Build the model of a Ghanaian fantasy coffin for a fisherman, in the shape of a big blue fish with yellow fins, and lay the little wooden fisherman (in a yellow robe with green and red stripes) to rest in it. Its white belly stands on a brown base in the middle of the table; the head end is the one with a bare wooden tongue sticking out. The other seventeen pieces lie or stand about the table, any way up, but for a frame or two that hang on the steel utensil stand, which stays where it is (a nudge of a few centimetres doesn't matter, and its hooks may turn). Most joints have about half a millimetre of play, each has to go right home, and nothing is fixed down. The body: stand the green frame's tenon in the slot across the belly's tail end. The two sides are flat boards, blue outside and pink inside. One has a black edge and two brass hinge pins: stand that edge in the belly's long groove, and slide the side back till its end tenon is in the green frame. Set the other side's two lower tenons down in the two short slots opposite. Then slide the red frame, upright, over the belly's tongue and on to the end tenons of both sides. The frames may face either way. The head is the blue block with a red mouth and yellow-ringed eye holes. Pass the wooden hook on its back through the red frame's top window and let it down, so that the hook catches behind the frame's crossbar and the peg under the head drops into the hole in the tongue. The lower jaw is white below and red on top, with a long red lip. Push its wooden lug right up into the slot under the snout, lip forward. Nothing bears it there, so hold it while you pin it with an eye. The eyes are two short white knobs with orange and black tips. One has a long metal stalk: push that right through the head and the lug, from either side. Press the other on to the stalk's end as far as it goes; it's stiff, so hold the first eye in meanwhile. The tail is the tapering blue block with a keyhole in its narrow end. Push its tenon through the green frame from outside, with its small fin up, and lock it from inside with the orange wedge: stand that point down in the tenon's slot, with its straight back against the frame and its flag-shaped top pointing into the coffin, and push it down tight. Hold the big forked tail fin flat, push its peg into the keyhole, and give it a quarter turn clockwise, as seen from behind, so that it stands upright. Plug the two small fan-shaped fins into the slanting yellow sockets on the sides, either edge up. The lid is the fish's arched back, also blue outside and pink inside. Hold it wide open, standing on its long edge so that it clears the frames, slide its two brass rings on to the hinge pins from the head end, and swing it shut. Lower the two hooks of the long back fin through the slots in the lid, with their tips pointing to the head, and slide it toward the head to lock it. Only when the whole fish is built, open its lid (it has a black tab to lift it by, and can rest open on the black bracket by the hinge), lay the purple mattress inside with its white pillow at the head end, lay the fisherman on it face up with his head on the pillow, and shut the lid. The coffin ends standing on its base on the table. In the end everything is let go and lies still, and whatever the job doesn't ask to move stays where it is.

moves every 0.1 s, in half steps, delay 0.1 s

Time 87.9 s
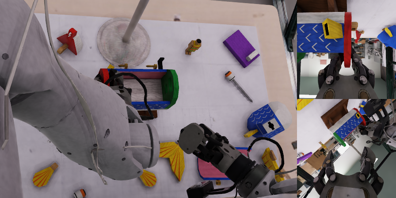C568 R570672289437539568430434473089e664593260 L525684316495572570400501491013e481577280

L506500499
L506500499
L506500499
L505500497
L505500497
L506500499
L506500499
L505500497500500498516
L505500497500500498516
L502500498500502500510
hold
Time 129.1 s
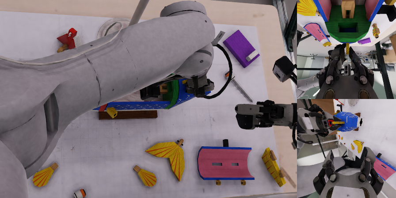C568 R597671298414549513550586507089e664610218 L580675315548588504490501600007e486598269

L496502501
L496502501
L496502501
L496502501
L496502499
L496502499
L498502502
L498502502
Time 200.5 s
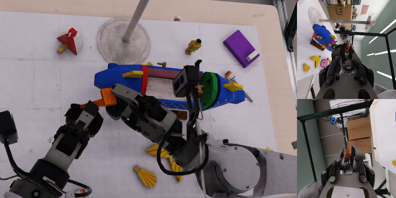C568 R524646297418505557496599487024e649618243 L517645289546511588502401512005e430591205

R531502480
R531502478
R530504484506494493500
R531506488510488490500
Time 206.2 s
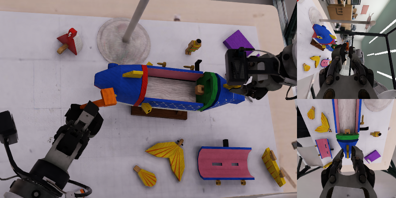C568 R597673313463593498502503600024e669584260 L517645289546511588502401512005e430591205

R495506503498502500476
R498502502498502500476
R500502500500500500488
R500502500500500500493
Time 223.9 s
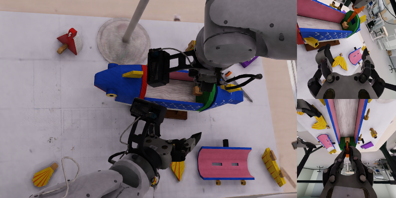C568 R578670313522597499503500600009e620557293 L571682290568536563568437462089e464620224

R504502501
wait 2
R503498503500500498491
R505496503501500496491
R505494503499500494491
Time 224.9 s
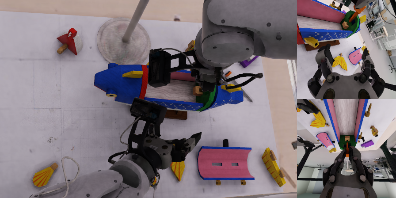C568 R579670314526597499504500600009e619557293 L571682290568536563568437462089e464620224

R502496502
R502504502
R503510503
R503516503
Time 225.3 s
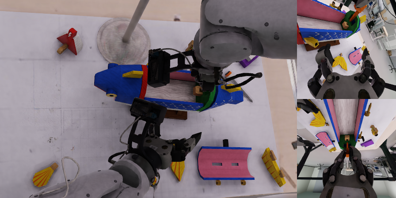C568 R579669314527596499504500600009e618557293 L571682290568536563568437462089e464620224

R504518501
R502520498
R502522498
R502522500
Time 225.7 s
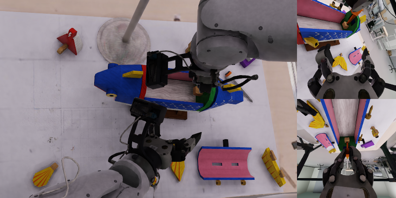C568 R579673314527596499504500600009e617560293 L571682290568536563568437462089e464620224

R502522500499498496491
R502524502
R500524502
R502522500
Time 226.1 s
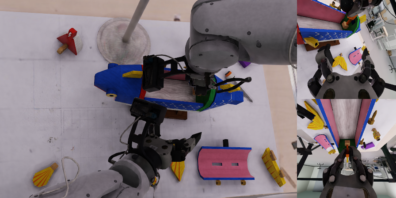C568 R579677314529596499503500600009e615563293 L571682290568536563568437462089e464620224

R502520500
R502512500
R502512500501500496491
R502514500
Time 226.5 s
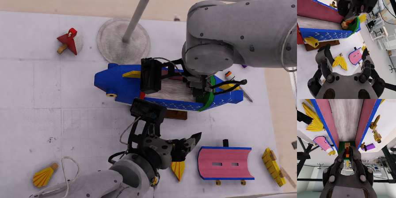C568 R579680314529596499503500600009e613565293 L571682290568536563568437462089e464620224

R502512500
R504514501
R504520501
R504522501
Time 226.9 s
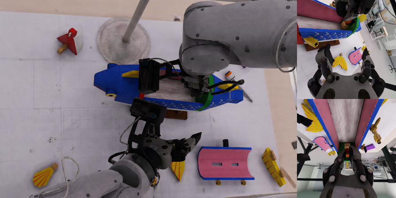C568 R578681314530596499503500600009e612566293 L571682290568536563568437462089e464620224

R506520499
R506520499
R506520499
R508518500
R508518500
R508518500
R508518500
R508518500
R508518500
R508518500
R508518500
R508518500
R508518500
R508522500
R508524500
R508528500
R508532500
R506532499
R506532499
R506532499 L498502502
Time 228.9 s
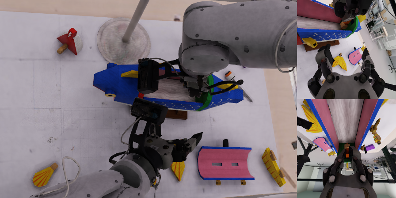C568 R578681314529596499503500600009e612567293 L572682290568536563568437462089e464620224

R506532499 L496504501
R508530500 L496504501
R508530500 L498504502
R508530500 L498504502
R508530500 L498504502
R508530500 L498504502
R508530500 L498504502
R506530499 L498504502
R506530499 L498504502
R508530500 L498504502
R508530500501500496516 L498504502
R508530500501500496516 L498504502
R508530500499500496512 L498504502
R500500500500500500500 L498504502
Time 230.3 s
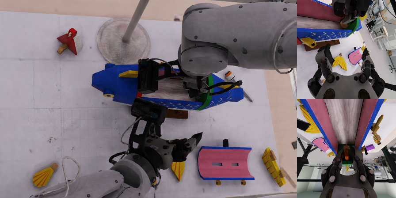C568 R578682315529596500503499600023e612567293 L572682290568536563568437462089e464620224

R500500500 L495506503
L496504501
hold
hold
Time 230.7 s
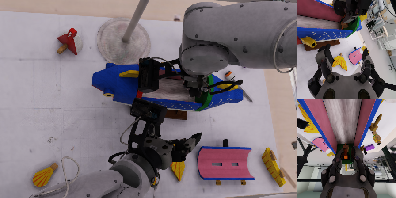C568 R578682315529596500504499600024e612567293 L571682290568537563568437463089e464620224

hold
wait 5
R497488497
R493474494
R487466493
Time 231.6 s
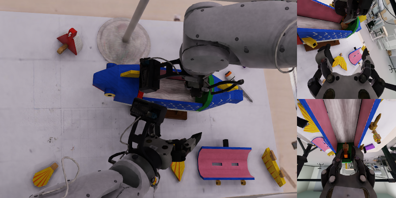C568 R579681315530595500503499600024e612566293 L571682290568536563568437462089e464620224

R486464497
R492464500
R494462501
R494464501498494500476
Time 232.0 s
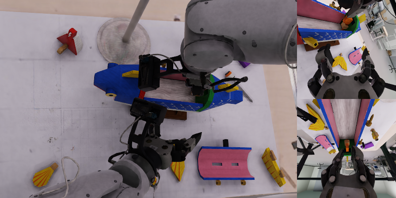C568 R577674314529596500503500600024e613562294 L571682290568536563568437462089e464620224

R495464503498490500476
R498462502495478503487
R498460502493468505500
R501460504493466505500
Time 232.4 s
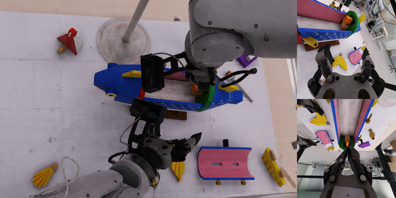C568 R576667313529596500491503600000e615557293 L571682290568536563568437462089e464620224

R502460502493464505500
R502466502493464505500
R502470502493464505500
R503476503493464505500
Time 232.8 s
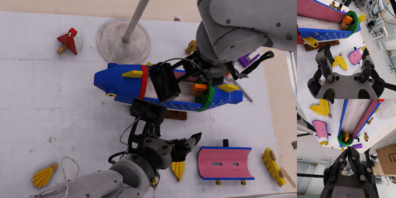C568 R576660313526597501464508593000e618551293 L571682290568536563568437462089e464620224

R503480503493464505500
R503486503493464505500
R504488501493464505500
R504494499493464505500
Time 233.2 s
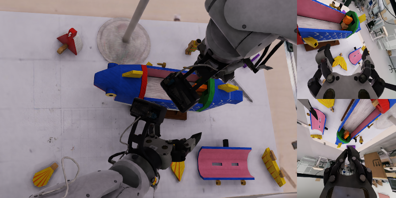C568 R577657314522597503440512579000e622548292 L571682290568536563568437462089e464620224

R504498501493464505500
R504506499491464504500e511496498
R505510497491464504500e509496498
R509514498491462502500
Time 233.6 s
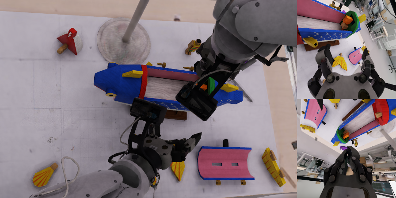C568 R577657314518598503422513562000e626549292 L571682290568536563568437462089e464620224

R507518497491464504500
R510524500491464502500
R508526502494462501500e484492500
R508534500493464503500e475492503
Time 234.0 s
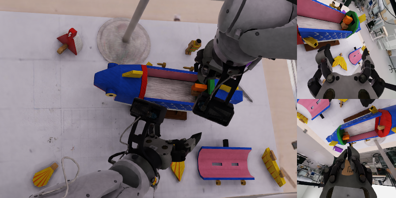C568 R578662314514599501406513533000e625547291 L571682290568536563568437462089e464620224

R508534500493464503500
R510520502496478499500
R505518503496486499500e461484502
R502522502496484501500e455482500
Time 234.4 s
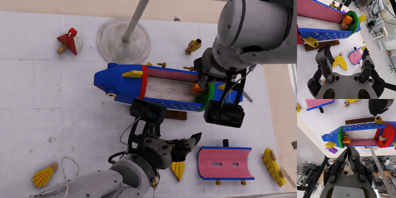C568 R579667313513599500402513513000e622547292 L571682290568536563568437462089e464620224

R509518506498482498500
R505510505500490498500
R502510502
R502512500e478496499
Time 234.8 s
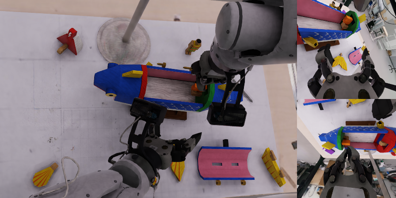C568 R580670314512599499401512504000e616545292 L571682290568536563568437462089e464620224

R502516500e475496501
R505514505
R503512505
R502508500
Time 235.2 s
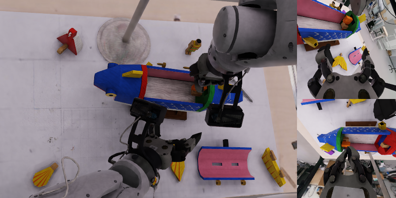C568 R580673314512599499401512503000e613545292 L571682290568536563568437462089e464620224

hold
hold
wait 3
R504506501502500502500
R506512501
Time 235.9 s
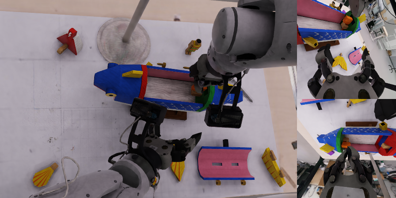C568 R580674314512599500401512503000e613546292 L571682290568536563568437462089e464620224

R509514498
R505512497
R504510501
R502510500
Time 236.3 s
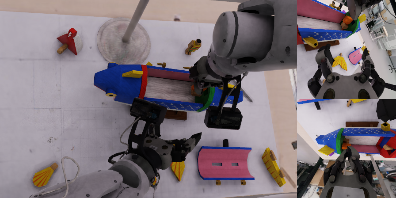C568 R581677314511599500401511503000e613548293 L571682290568536563568437462089e464620224

R502510500
R500510500
R500510500
R502512500
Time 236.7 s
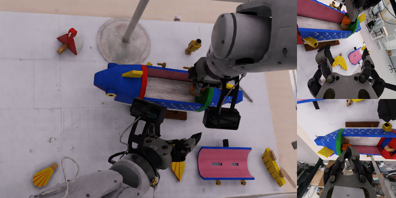C568 R581678314511599500401511504000e613549293 L571682290568536563568437462089e464620224

R502510498
R502510498e492500500
R502510498e492500500
R504510499
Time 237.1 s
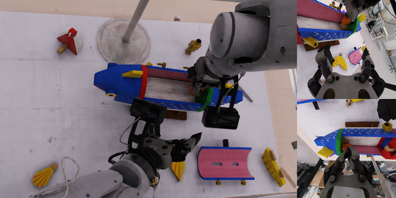C568 R580678314511599499401511504000e612549293 L571682290568536563568437462089e464620224

R504510499
R504510499
R504510499
R504510499
R504510499
R504510499
R504510499
R504510499
R504510499
R504510499
R504510499
R504510499
R504510499
R504510499
R502492498
R500474498
R498460498
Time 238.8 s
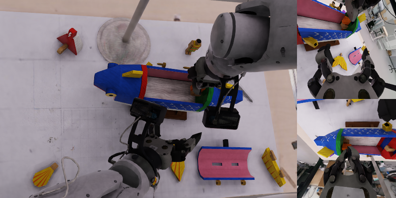C568 R581678314511599500401511503000e612548293 L571682290568536563568437462089e464620224

R494454501
R492454500
R492454500
R496472501
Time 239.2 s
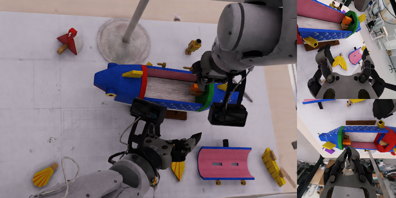C568 R580669314512599500401512503000e612542291 L571682290568536563568437462089e464620224

R498490500e495486497
R501498496e493492496
hold
hold
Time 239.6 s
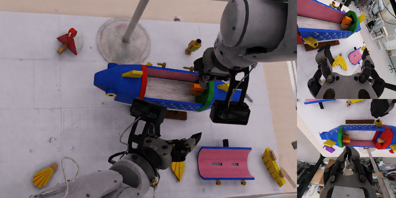C568 R579667314511599500401511504000e612539291 L571682290568536563568437462089e464620224

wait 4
Re528514504
Re552532507
R497502497e564542508
R497502495e563548504
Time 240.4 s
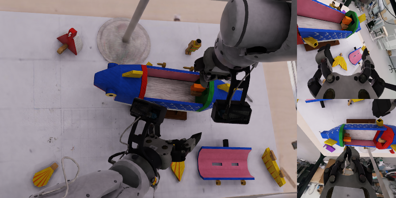C568 R580666315513599501401513503000e616541291 L571682290568536563568437462089e464620224

R497502497e557550500
R495504495
R497504497
hold
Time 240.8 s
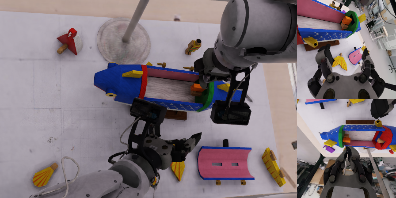C568 R579667314512599500401512503000e626550292 L571682290568536563568437462089e464620224

hold
hold
R506496501499512506540 L500500500500508508474
R508490500498522510540 L500500498499516516474
R516488500499530512540e535484489 L500496500499522522483
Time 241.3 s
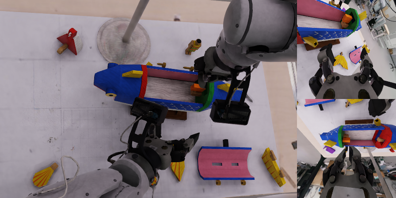C568 R580666314509600499401509508019e629550291 L571683289569540560569440460073e463619226

R517486498499534516540e536476485 L500496498501524525500
R526484502499534514540 L500498498500526527500
R528484502497534514534 L499500496500526529500
R527484498497536516519e544480479 L499500496500526527500
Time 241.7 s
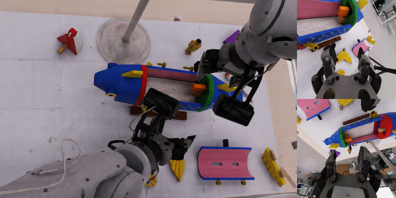C568 R583664313498600496405499532077e637547288 L571684288570554547572453449063e459615233

R525482499499536516507e540474478 L501502494500528527500
R533484501499534512500 L499504496500526529500
R531484501499536514500 L501504496500526529500
R531486499497536516500 L503506495500526527500
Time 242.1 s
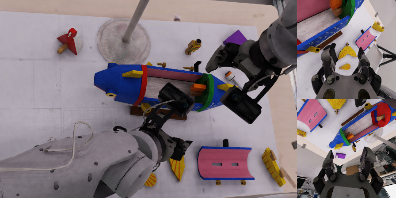C568 R588661313486599497417490555089e647545283 L570686286564569533569467436063e459611243

R531486499497536516500e549490466 L501506496500526527500
R531486499499536516500e547490463 L499510496500526527500
R533486497499536514500 L498510498501526525500
R533486497497536514500 L499512496500526527500
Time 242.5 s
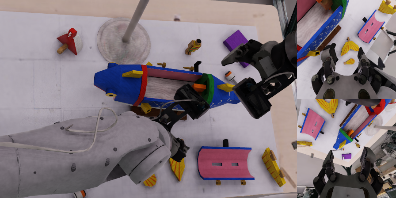C568 R593658313474596500436482574089e657544276 L569688284555581521561479424063e464607252

R533486497497536516500 L499514496500526529500
R533486499499536516500 L501514494500526529500
R533488497497538516500 L499514496500526529500
R533488497497536516500 L499514496500526529500
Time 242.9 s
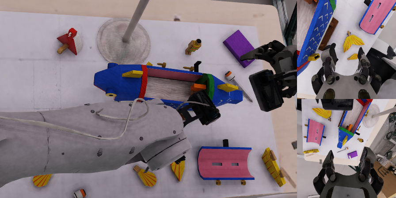C568 R599655313464593507459478588089e668546266 L569692282540591511549489414063e472604260

R533490497499536516500 L498516498500526529500e554492524
R531490497499538516500 L499516496498528528500e557494521
R531490497497536516500 L499518496498526528500
R531490499497536516500 L500516498500526529500
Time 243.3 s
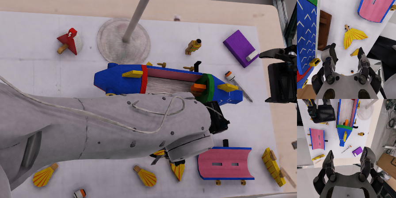C568 R605653312458589514482476596089e675550256 L568695281524597504535495406063e481602265

R531490499499536516500 L498516498500526529500
R529492496498536518500 L500514500501524525500
R527492498496538518500 L500514500500520520500
R527492500496538518500 L500508500499510512500
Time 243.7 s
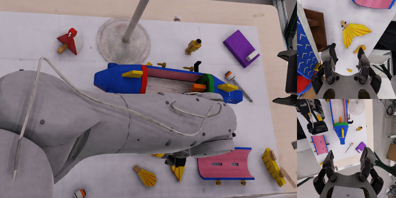C568 R612652312452584525513478597089e682558241 L567699280503600500516500401063e495601268

R527492500498536518500
R527494498499536516500
R525494497499538516500
R522492501498538518500
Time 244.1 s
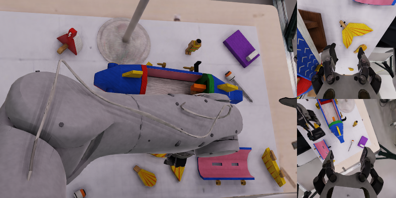C568 R618651312452580536540483590089e684568226 L567700280500600500513500401063e498600268

R523496499498536518500
R523498499499534516500
R519500496497532516500
R511500496498522510500
